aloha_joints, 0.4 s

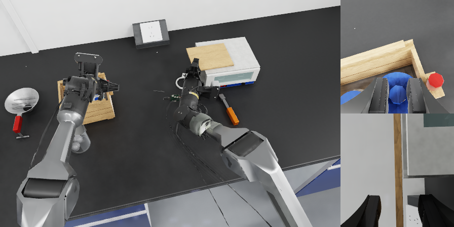R joints 21 150 -110 61 -55 45, 645 -205 99, 92 -40 0, 0 -1 -100, 35. L joints -17 141 -134 13 45 -5, 626 145 126, 71 -4 -71, -23 -96 -17, 16. Camera 18 34 778, 55 -13 -82, -23 -97 0
[-0.303, 2.467, -2.337, 0.224, 0.781, -0.094, 0.17, 0.373, 2.626, -1.916, 1.072, -0.954, 0.791, 0.35]

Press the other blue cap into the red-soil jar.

[-0.303, 2.464, -2.328, 0.225, 0.778, -0.097, 0.00, 0.373, 2.626, -1.916, 1.072, -0.954, 0.791, 0.35]
